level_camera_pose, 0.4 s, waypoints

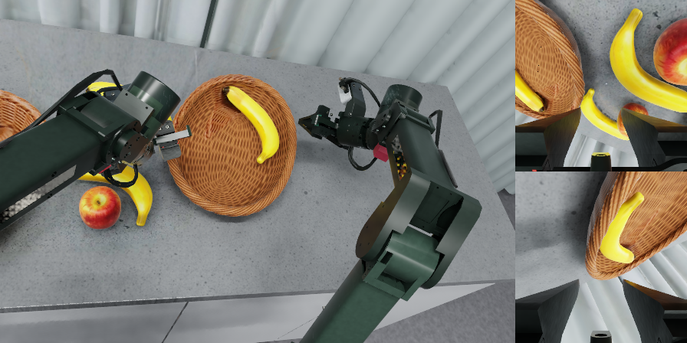R 304 613 536, -48 68 55, -87 -44 -21, 52. L -12 616 406, 15 86 49, -90 32 -29, 51. Camera 728, 25 81 53, 96 -30 0
R576653384452568555413456479052 L497654352515586549410532471051

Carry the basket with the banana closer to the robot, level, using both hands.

R577658392447572545416450480051 L508658351518589542411533469051
